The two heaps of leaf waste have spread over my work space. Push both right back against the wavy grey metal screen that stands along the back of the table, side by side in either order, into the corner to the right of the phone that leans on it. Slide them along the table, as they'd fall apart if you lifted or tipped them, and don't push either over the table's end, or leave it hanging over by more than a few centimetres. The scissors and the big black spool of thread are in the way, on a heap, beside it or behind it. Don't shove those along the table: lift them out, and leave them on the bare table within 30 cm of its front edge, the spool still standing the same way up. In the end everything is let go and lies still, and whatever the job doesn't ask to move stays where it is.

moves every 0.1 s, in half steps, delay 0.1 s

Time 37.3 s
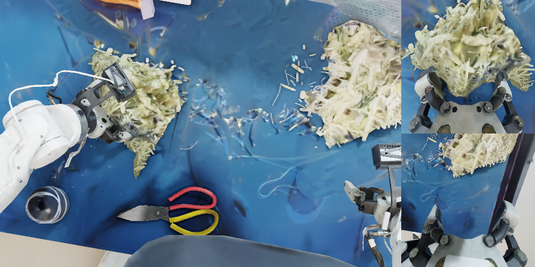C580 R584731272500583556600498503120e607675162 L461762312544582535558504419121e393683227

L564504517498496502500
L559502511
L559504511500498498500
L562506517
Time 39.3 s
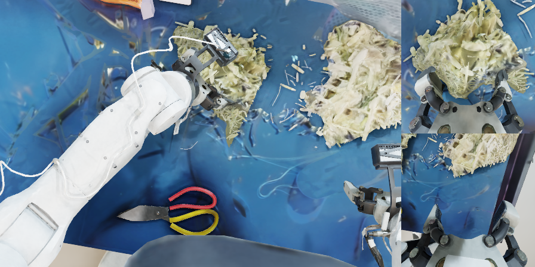C580 R584731272500583556600498503120e607675162 L508761329542582539564504423121e431694246

L512508499
L512508499
L512508499
L510508497
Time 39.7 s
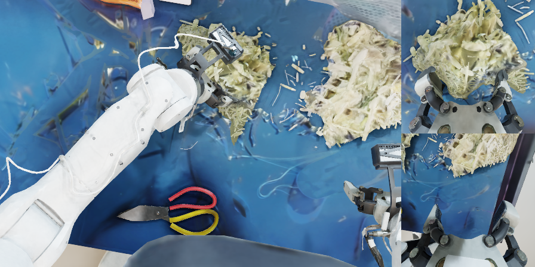C580 R584731272500583556600498503120e607675162 L511761330542582539564504423121e433693247

L506508495
L503508494
L501508492
L501508492
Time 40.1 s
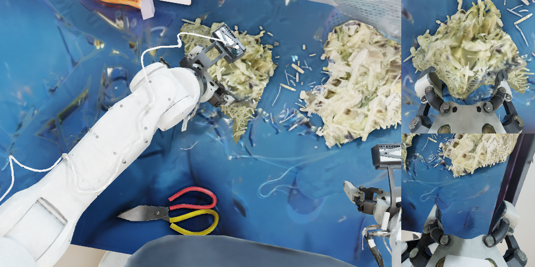C580 R584731272500583556600498503120e607675162 L512761331542582539564504423121e435693248

L501508492
L501508492
L501508492
L501508492
L501508492
L501508492
L501508492
L501508492
L501508492
L510512495500496498500
L518516498504494496500
L533514513507492493500
L544514526509488491500
L547512534507486491500
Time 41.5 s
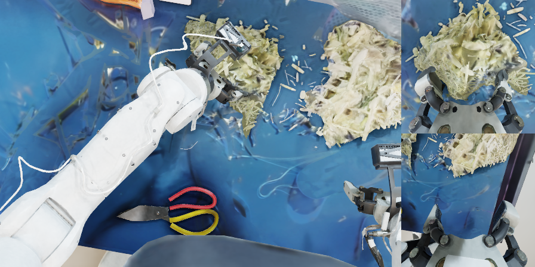C580 R584731272500583556600498503120e607675162 L517761335543577547568506427121e439693248

L539514535504486496500
L529514530502486498500
L520514524500488500500
L514514519498490500500
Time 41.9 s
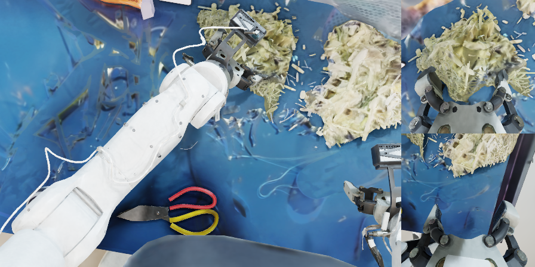C580 R584731272500583556600498503120e607675162 L525760342542573554575506434121e448691251

L507514515498492500500
L503514510498494502500
L501514506496494502500
L501514506496496502500
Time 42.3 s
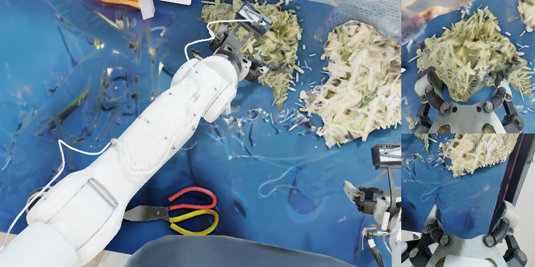C580 R584731272500583556600498503120e607675162 L528760347539572557579506439121e455687254

L501514506496496500500
L500500500500500500500
hold
L495510494
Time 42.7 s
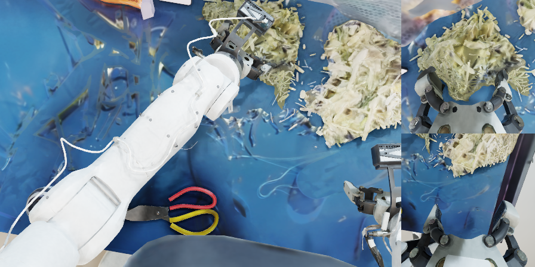C580 R584731272500583556600498503120e607675162 L529760347539572557579506439121e456687254

L496508496
L496506498
hold
hold
